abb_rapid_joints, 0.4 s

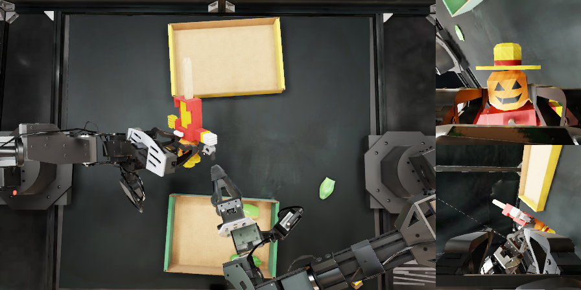R joints 28 24 -5 -70 95 -158, -10 2 244, 91 26 -33, -32 -8 -94, 48. L joints 6 -11 49 9 6 114, 54 68 142, 8 -74 -67, 44 63 -65, 43. Camera 1 3 847, 7 0 -100, 1 -100 0
T_ROB_R: MoveAbsJ [27.7,24.0,-5.3,-69.7,95.4,-158.0], vmax, fine, tool0;
T_ROB_R: g_MoveTo 47.8;
T_ROB_L: MoveAbsJ [5.9,-11.5,48.8,8.9,6.2,113.8], vmax, fine, tool0;
T_ROB_L: g_MoveTo 43.1;

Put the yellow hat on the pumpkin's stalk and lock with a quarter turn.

T_ROB_R: MoveAbsJ [34.7,19.2,-0.6,-64.1,97.1,-149.3], vmax, fine, tool0;
T_ROB_R: g_MoveTo 67.2;
T_ROB_L: MoveAbsJ [5.5,-9.6,44.1,5.0,20.3,126.4], vmax, fine, tool0;
T_ROB_L: g_MoveTo 30.2;
